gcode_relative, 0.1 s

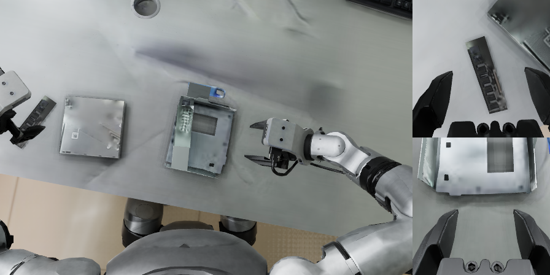R 223 -142 63, 15 73 -67, 97 -22 -2, 59. L 282 308 62, 32 -31 -89, -76 -65 -4, 77. Camera 151 3 718, 12 -8 -99, -1 -100 7

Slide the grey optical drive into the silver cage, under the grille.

T1 G91 G1 X0.0 Y0.0 Z0.0 A0.0 B0.0 C0.0 S60.0
T2 G91 G1 X2.0 Y-4.0 Z1.1 A1.2 B0.4 C-3.9 S77.6
